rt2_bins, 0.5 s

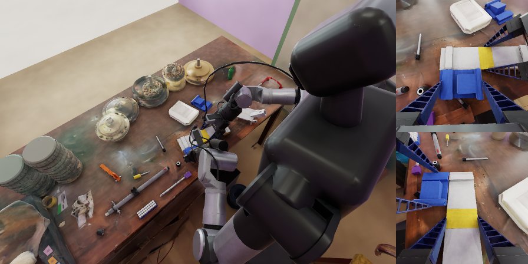R 396 -30 15, 26 66 -70, 93 -36 0, 70. L 357 65 39, 59 -24 -77, -37 -93 0, 96. Camera 49 386 910, 37 -39 -85, -72 -69 0

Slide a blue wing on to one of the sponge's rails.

0 128 128 128 128 128 128 186 135 125 127 129 130 130 118
